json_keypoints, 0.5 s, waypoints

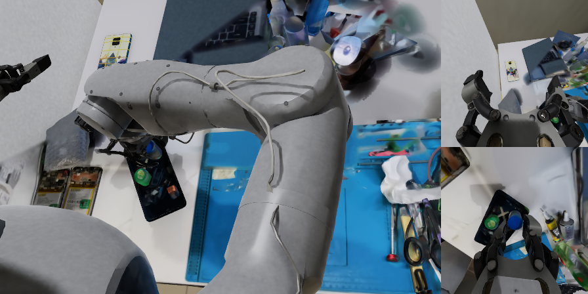R 375 85 50, 12 23 -97, 90 -43 2, 31. L 459 260 273, 93 -17 -34, -17 -99 3, 121. Camera 16 -337 820, 40 30 -86, 13 -95 -27
{"right": {"points": [360.4, 57.7, 166.1, 352.3, 95.9, 49.8, 398.3, 74.2, 50.6]}, "left": {"points": [347.8, 279.6, 313.7, 447.1, 190.4, 274.8, 470.6, 329.0, 271.1]}}

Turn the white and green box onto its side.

{"right": {"points": [360.6, 56.4, 162.1, 345.5, 97.8, 45.7, 405.3, 69.5, 46.7]}, "left": {"points": [347.8, 279.6, 313.7, 447.2, 190.5, 274.7, 470.6, 329.1, 271.0]}}
